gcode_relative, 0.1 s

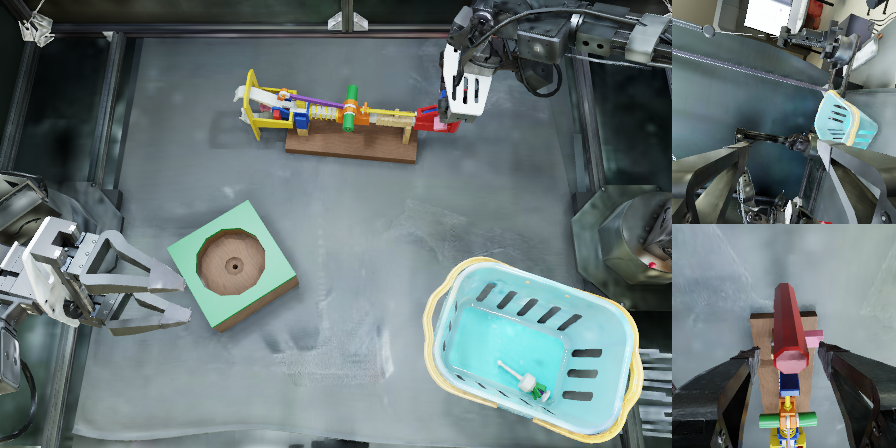R 196 -156 130, 1 5 -100, -100 10 -1, 44. L -160 151 375, -25 -96 -10, -23 16 -96, 60. Camera -248 -5 862, 32 2 -95, 2 -100 -2

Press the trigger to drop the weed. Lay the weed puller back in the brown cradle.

T1 G91 G1 X-0.2 Y0.3 Z0.4 A0.0 B0.0 C0.0 S44.4
T2 G91 G1 X0.0 Y0.0 Z0.0 A0.0 B0.0 C0.0 S60.3
